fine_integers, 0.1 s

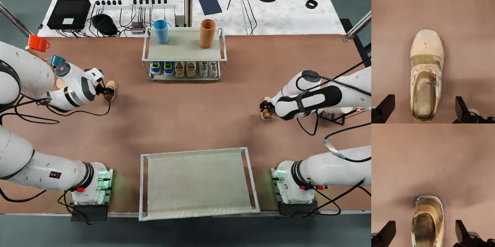R 351 -469 44, 1 -1 -100, 22 98 -1, 89. L 485 522 49, 26 -3 -97, -6 -100 1, 89. Camera -50 18 932, 35 1 -94, -1 -100 -1
35123,-46856,4420,3437,31156,-127,8907,48459,52227,4879,30918,-971,4038,8919

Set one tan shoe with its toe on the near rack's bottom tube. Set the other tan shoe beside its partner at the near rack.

36207,-46852,2552,3497,31225,-34,8940,49941,52478,2813,31050,-868,4108,8940
